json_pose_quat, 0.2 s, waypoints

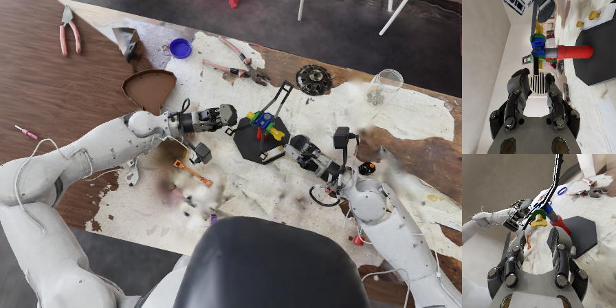R 462 -73 149, 44 90 1, 70 -33 -63, 51. L 504 98 151, 34 -94 2, 3 -2 -100, 28. Camera 159 27 868, 31 7 -95, 22 -98 0
{"right": {"position": [0.462, -0.073, 0.149], "rotation": [0.558, -0.687, -0.151, -0.440], "gripper": 0.051}, "left": {"position": [0.504, 0.098, 0.151], "rotation": [0.129, -0.113, 0.689, -0.704], "gripper": 0.028}}

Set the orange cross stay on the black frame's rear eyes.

{"right": {"rotation": [0.559, -0.686, -0.151, -0.440], "gripper": 0.052}, "left": {"position": [0.502, 0.099, 0.150], "rotation": [0.128, -0.113, 0.688, -0.705], "gripper": 0.029}}
